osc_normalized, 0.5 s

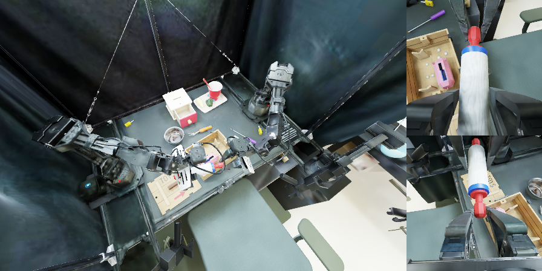R -278 43 249, 22 79 -58, 96 -26 0, 20. L -252 140 260, -15 -56 -82, -97 26 1, 39. Camera -434 216 837, 45 -26 -85, -50 -87 0

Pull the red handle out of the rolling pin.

[-0.046, -0.196, -0.006, -0.001, -0.015, 0.012, 1.00, 0.004, 0.000, 0.003, -0.003, 0.000, 0.003, 1.00]
